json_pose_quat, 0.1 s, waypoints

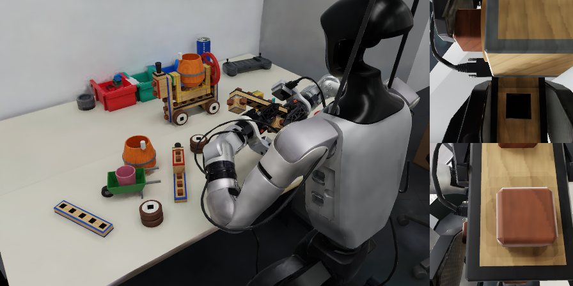R 207 -12 144, -22 97 -10, 73 9 -67, 57. L 239 -15 181, 22 -97 9, 74 11 -67, 31. Camera -325 574 625, 67 -49 -57, -59 -81 0
{"right": {"position": [0.207, -0.012, 0.144], "rotation": [0.639, -0.644, -0.371, -0.199], "gripper": 0.057}, "left": {"position": [0.239, -0.015, 0.181], "rotation": [0.373, 0.205, 0.644, -0.635], "gripper": 0.031}}

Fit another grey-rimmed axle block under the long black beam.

{"right": {"position": [0.207, -0.010, 0.145], "rotation": [0.643, -0.637, -0.376, -0.201], "gripper": 0.017}, "left": {"position": [0.238, -0.015, 0.181], "rotation": [0.372, 0.205, 0.644, -0.636], "gripper": 0.000}}
